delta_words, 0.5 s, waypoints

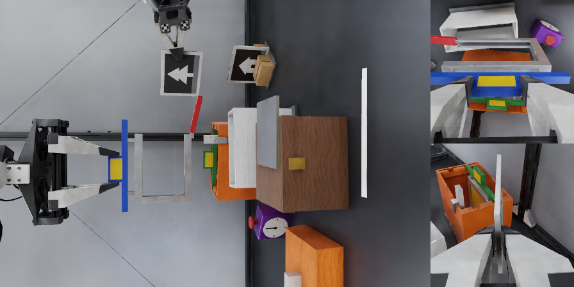R -540 31 156, -57 19 -80, -82 -6 57, 4. L -463 -79 -48, -1 100 0, 1 0 -100, 40. Camera 227, -98 17 -2, 17 98 0

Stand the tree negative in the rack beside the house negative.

R left 26 down 68 away 16 cw 14 tipright 3 close 4 L right 1 down 1 tipaway 0 close 40
